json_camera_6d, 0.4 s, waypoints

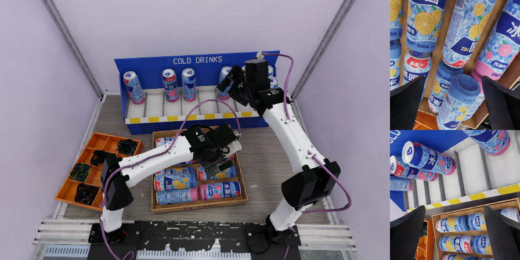R 128 -155 783, -25 -40 88, 81 40 42, 79. L 52 127 787, 28 29 92, 41 83 -38, 79. Camera 892, -2 -56 -83
{"right": {"position": [0.128, -0.155, 0.783], "rotation": [0.525, -0.820, -0.228, 0.814, 0.405, 0.417], "gripper": 0.079}, "left": {"position": [0.052, 0.127, 0.787], "rotation": [0.868, -0.483, -0.115, 0.410, 0.828, -0.383], "gripper": 0.079}}

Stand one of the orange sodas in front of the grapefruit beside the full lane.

{"right": {"position": [0.168, -0.107, 0.757], "rotation": [0.661, -0.751, 0.001, 0.725, 0.638, 0.258], "gripper": 0.080}, "left": {"position": [0.118, 0.206, 0.781], "rotation": [0.962, -0.227, -0.150, 0.097, 0.801, -0.591], "gripper": 0.080}}
